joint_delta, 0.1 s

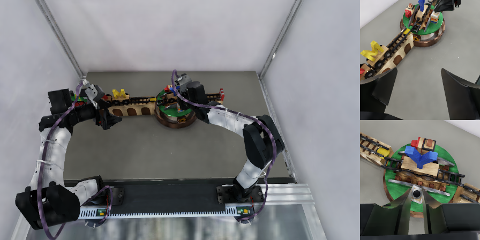R joints 33 95 63 4 3 -1, 411 -49 161, 77 45 -46, 52 -86 3, 18. L joints 12 60 57 -38 59 36, 282 228 253, 56 -75 -35, -80 -60 2, 84. Camera -184 -23 902, 54 -2 -84, -2 -100 2

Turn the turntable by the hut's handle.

R515511511492523520482 L500500500500500500501
